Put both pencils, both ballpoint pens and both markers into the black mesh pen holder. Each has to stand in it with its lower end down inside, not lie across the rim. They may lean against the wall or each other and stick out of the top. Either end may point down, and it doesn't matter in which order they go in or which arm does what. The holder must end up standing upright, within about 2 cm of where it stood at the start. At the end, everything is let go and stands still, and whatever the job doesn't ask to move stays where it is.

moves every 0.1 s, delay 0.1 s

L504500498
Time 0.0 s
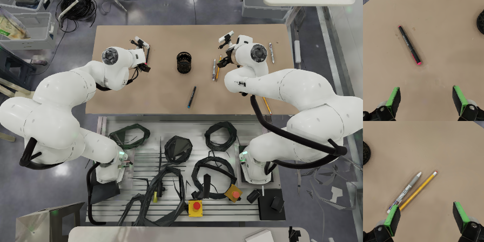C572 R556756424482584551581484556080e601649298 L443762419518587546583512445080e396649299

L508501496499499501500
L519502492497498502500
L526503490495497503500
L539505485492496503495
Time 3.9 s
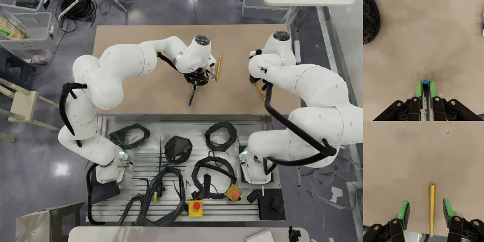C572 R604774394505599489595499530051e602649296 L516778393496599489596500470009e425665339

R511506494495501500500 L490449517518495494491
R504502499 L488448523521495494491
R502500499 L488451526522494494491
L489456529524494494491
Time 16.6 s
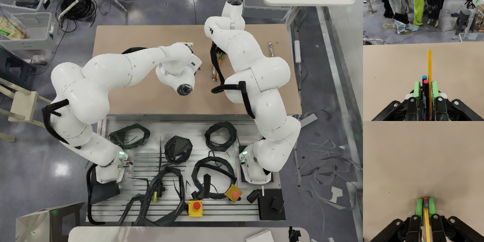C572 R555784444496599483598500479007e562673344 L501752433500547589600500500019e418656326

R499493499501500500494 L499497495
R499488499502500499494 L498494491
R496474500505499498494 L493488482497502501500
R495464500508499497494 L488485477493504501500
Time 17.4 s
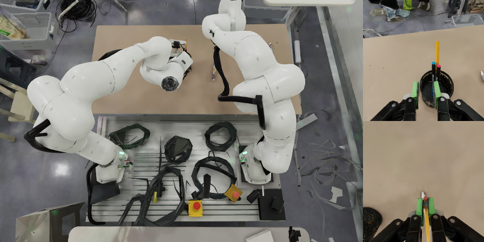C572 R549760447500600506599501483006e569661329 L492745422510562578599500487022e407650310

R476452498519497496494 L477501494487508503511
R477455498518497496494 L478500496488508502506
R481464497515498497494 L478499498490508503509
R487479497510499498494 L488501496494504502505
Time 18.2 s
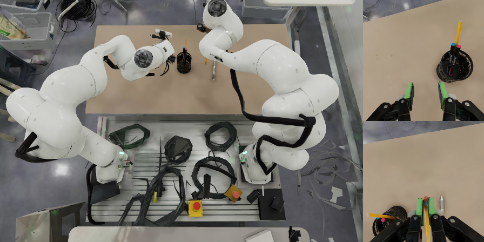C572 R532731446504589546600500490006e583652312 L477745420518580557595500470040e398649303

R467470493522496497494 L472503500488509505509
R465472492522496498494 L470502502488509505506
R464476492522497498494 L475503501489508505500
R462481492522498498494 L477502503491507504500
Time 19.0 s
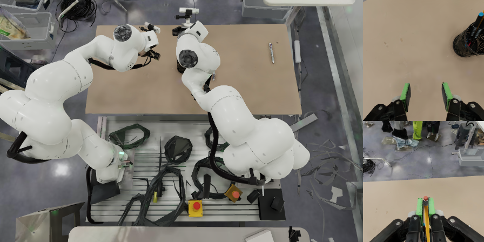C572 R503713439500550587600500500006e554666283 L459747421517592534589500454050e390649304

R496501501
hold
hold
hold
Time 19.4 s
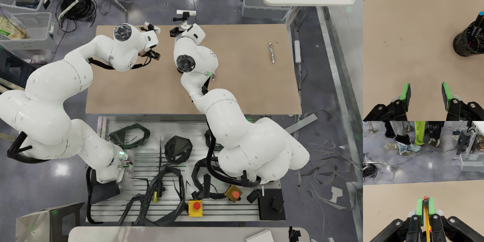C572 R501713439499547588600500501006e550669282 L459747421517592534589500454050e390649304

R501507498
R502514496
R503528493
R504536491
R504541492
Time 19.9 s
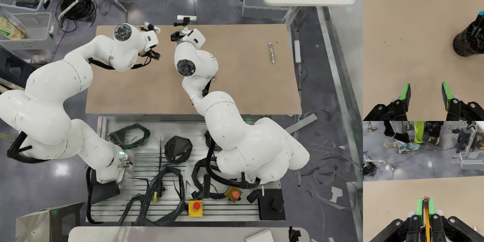C572 R502721437499547588600500501006e549672281 L459747421517593534589500454050e390649304

R503538495501501500494
R502529498
R500521499
R500514500
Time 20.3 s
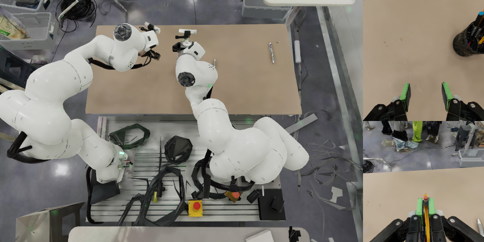C572 R503735435501547588600500500006e543678279 L459747421517593534589500454050e390649304

R500511500
R500506501500500500515
R500503500500500500515
R500501500500500500514
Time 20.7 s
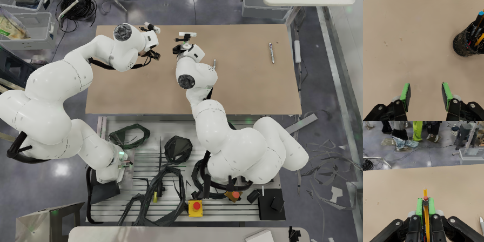C572 R503739435500547588600500500011e541680279 L459747421517593534589500454050e390649304

R500500500500500500506
R502497496
R503495491
R516494486494500500500 L503495501
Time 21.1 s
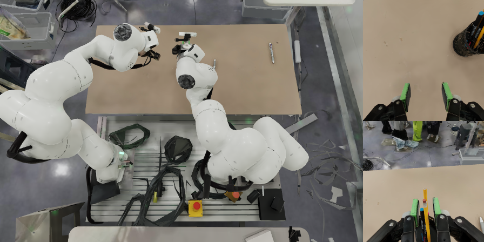C572 R503738434500547588600500500021e543678279 L459747421517593534589500454050e390649304

R528496484489500500500 L506490501
R545501491482499501500 L514479501499499501500
R555507497481499501500 L519471501498498501500
R560514502480499501500 L531461502498497501500
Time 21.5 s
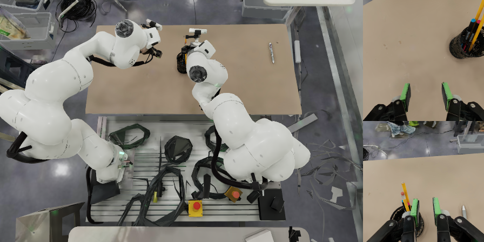C572 R517738431501561579600500499021e557665282 L463741422517593533589500454050e391649304

R559514504481499500500 L538457504497496502500
R557516506481499500507 L549461504497495502500
R557516509482499501507 L553465506496494503500
R557518511483499501509 L557478506496493503500
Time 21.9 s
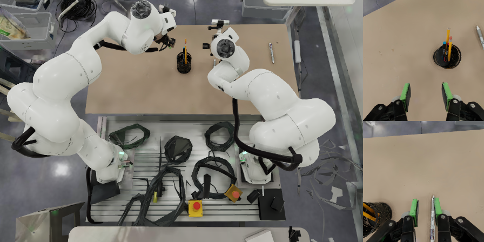C572 R543744435501580559600499499026e579652296 L481725423514594531591500459050e399650309

R558518511483499501500 L560485507495492503500
R557518512483499501508 L562500506495491502500
R557519514483499501500 L561510507494491502500
R559520516483499501507 L557524507495492502500
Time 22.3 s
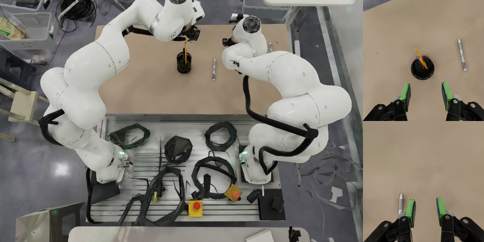C572 R569752441501592538600499500035e591650310 L506722426508596525595500470050e417655322

R559521517483499501500 L554531507495493502500
R559520517484499501507 L547540506496493501500
R558520518484499500500 L543544505496493501500
R559520518485499500507 L536550504497495501500
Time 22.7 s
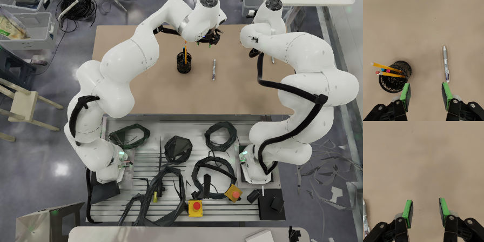C572 R594761448500599515600500500043e602654327 L528738429504598519598500480050e436668335

R559520519485499500500 L534553504497495501500
R557520518486499501500 L528554505498496500500
R555520517486500500500 L524553505498497500500
R545516515489500500500e516531537 L517544503499497500500
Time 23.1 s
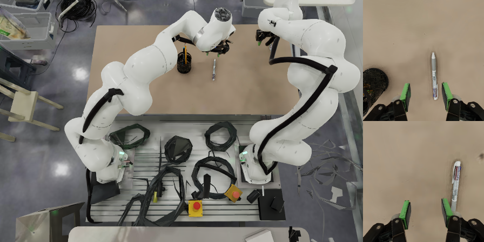C572 R619770456500600494600500501049e616664345 L541761430502599515599500486050e448683342

R536513513491499500500e509528531 L513536503
R520507508495499500500 L508521502
R514505504496500500500 L504513502500499500500
R508503501 L501503502
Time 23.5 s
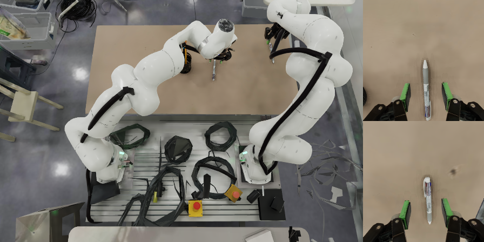C572 R632775461500599484600500501049e620674357 L546776431501599514599500487050e453692345

hold
L499498501
L499498501
hold
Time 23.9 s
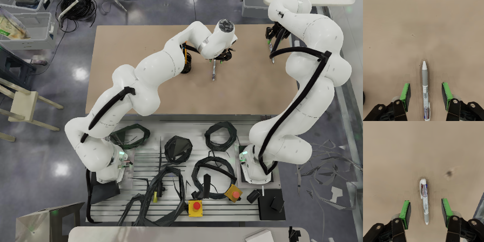C572 R633775461500598482600500501049e621675358 L546776431501599514599500488050e453693346

hold
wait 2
L500508505500499500485
L501515510500499500485
L502520510500500500487
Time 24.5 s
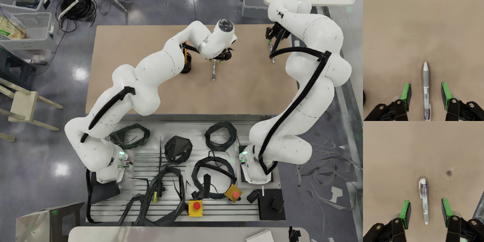C572 R633775461500598482600500501049e621675358 L546778432501599514599501489044e453694346

L503518506
L502511501500500499465
L501507500500500499465
L500504500500500499468
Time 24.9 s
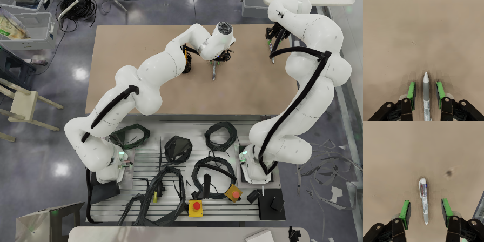C572 R633776461500598482600500501049e621675358 L546784434501599514599500489028e454698348

L501502500500500500477
L501502500500500500485
L501502500500500500490
L500496500501500500490
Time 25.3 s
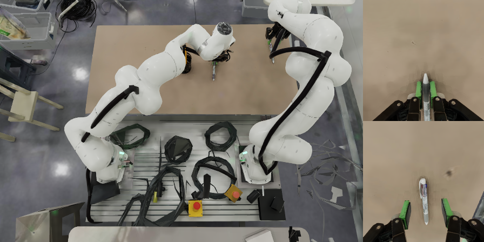C572 R633776461500598482600500501049e621675358 L546784434501599514599500489010e454697348

L500491500502500499490
L496476501506498499490
L492466502509497499490
L485454502515496499490
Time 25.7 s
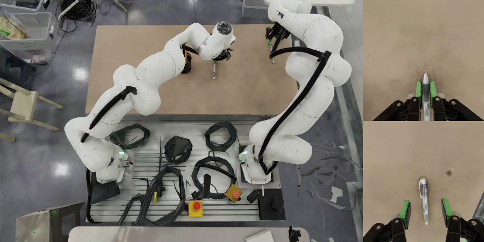C572 R633776461500598482600500501049e621676358 L545778435502598519600500491010e453692345

L480450504518495499490
L472450503521494499490
L470451503522493499490
L468456503524493499490
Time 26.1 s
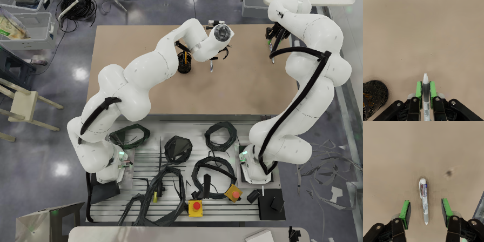C572 R633776461500598482600500501049e621676358 L537756437500589545600500499010e446675334

L467459502524493499490
L467464500523493500490
L466466500523493501490
L466468499524493502490
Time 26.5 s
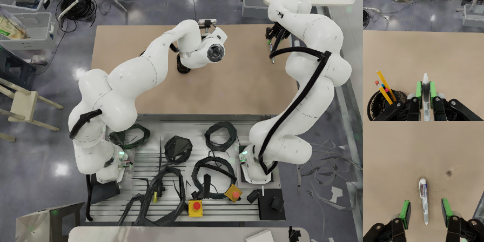C572 R633776461500598482600500501049e621676358 L524739438493569572600500509010e437663322

L464471498525493502490
L463477497524493502490
L462480497524493503490
L467487498520494503490
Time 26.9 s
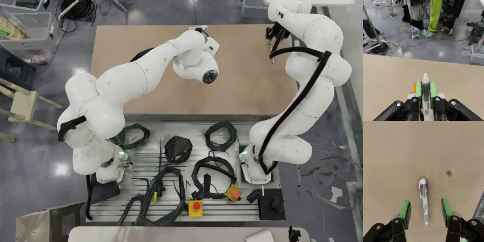C572 R633776461500598482600500501049e621676358 L509728437482539590598500520010e430658315

L471493499517495503490
L479499501511497502490
L486500502507498501490
L494500501
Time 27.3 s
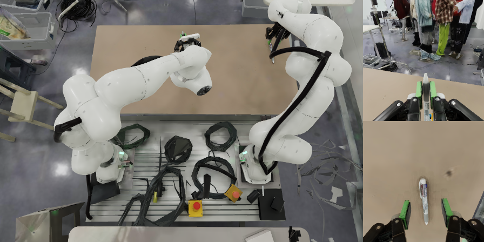C572 R633776461500598482600500501049e621676358 L499725436475519595597500526010e429657313

L498499501
hold
hold
hold
R498508500501500500487 L498506498
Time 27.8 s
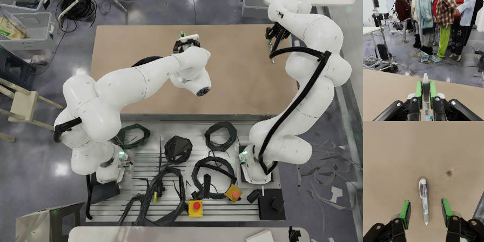C572 R633776461500598482600500501049e621676358 L498725436474517595596500526010e429657313

R497516499501499500487 L498512496
R497520499501499500490 L498526492
R499517500 L498534490
R500510501500500500465 L498539491
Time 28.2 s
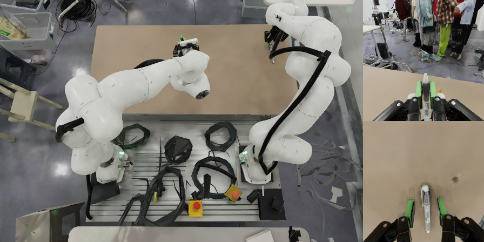C572 R632782461500599483600500502035e621676359 L497732434474518595596500526010e431658313

R500507500500500500465 L498536493
R500503500500500500468 L499526497
R500501500500500500476 L499520499
R500501500500500500485 L500513500
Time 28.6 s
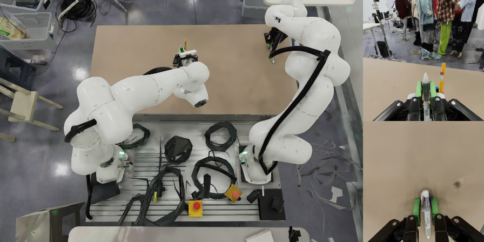C572 R632784461500598483600500502012e621677359 L496746431474517595596500526010e438661313

R500501500500500500491 L500511501
R500496500501500500491 L500506500500500500514
R499490500503500500491 L500502501499500500512
R493476499506500500491 L501500501499500500511
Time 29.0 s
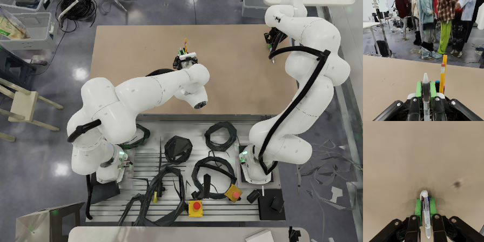C572 R632783461501599483600500502010e621676358 L496750431474517595596500526014e440663313

R487467497509500500491
R474459495513500500491 L500497495
R465457494516500500491 L500494491
R455458492517500500491 L494488483496503499500
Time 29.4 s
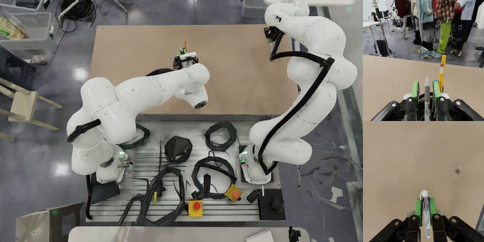C572 R625768461501600499600499502010e616666348 L497749430474518595597500526021e437661313

R452460491517501500491 L489486479491505498500
R448466491517501501491 L475485480484509498500
R447469490517500500491 L466487484481511498500
R445472489517500500491 L455494488479513498508
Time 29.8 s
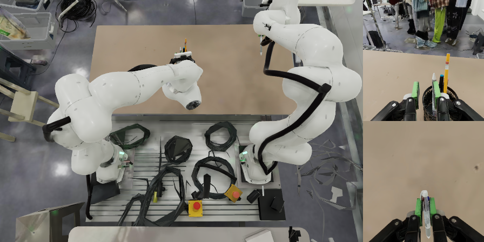C572 R604751458500597524600500501010e604654329 L491744422484533593598500517021e418654312

R444473488517501500491 L453497491478513499508
R443476487517501500491 L454500495478512499511
R442478488516500499491 L455501497479511500505
R441481487515500499491 L458502497481511502509
